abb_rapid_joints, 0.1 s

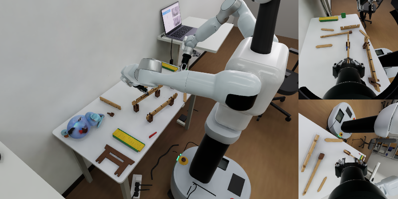R joints 52 42 -133 81 -72 25 55, 425 -241 165, -7 72 -69, -44 60 67, 47. L joints -25 -80 98 -49 -61 0 52, 575 -42 91, -10 -49 -87, -98 20 0, 10. Camera -2 800 962, 41 -62 -67, -84 -55 0
T_ROB_R: MoveAbsJ [51.9,42.4,-133.4,80.6,-71.8,25.1,55.2], vmax, fine, tool0;
T_ROB_R: g_MoveTo 47.1;
T_ROB_L: MoveAbsJ [-25.2,-80.3,97.5,-49.0,-61.2,0.4,52.0], vmax, fine, tool0;
T_ROB_L: g_MoveTo 10.0;

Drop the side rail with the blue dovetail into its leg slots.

T_ROB_R: g_MoveTo 48.2;
T_ROB_L: MoveAbsJ [-24.1,-80.0,95.9,-48.5,-59.2,0.9,52.2], vmax, fine, tool0;
T_ROB_L: g_MoveTo 0.0;
